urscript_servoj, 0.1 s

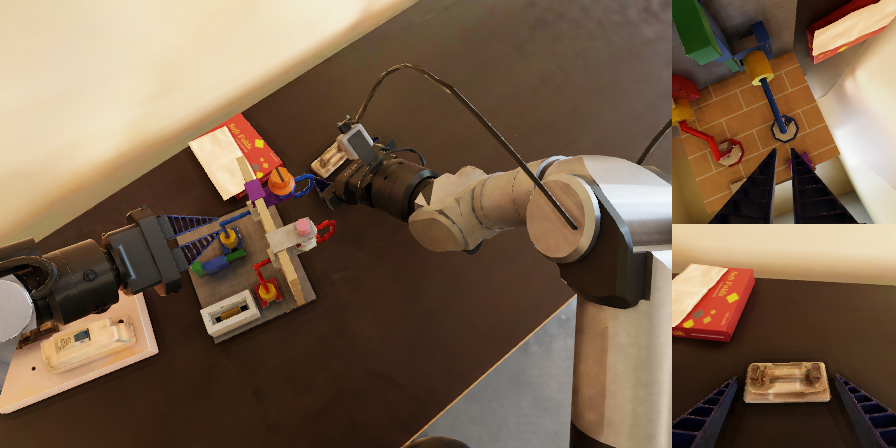R joints 59 -169 -28 -99 37 31 86, 583 -181 12, 79 34 -50, 40 -92 0, 97. L joints -66 64 -49 -82 136 52 0, 488 47 137, 21 -86 -46, 92 3 38, 16. Camera 191 -20 810, 32 -14 -94, -39 -92 0
servoj([1.0370, -2.9431, -0.4933, -1.7345, 0.6437, 0.5451, 1.4959]) # right
rq_move(15) # right
servoj([-1.1498, 1.1146, -0.8517, -1.4324, 2.3759, 0.8996, 0.0016]) # left
rq_move(215) # left

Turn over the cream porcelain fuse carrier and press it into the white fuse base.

servoj([1.0342, -2.9475, -0.4911, -1.7383, 0.6230, 0.5496, 1.4874]) # right
rq_move(114) # right
rq_move(217) # left
